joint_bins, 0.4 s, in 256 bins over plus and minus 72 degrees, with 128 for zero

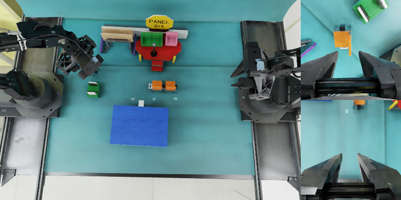R joints -8 -53 48 4 65 -8, 12 -271 231, 1 50 -87, 100 -1 1, 25. L joints 28 -20 44 -1 63 67, 106 262 126, 0 -2 -100, -76 64 -1, 34. Camera -205 1 869, 22 0 -97, 2 -100 0

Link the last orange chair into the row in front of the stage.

129 128 128 127 128 129 96 128 128 128 128 128 128 132
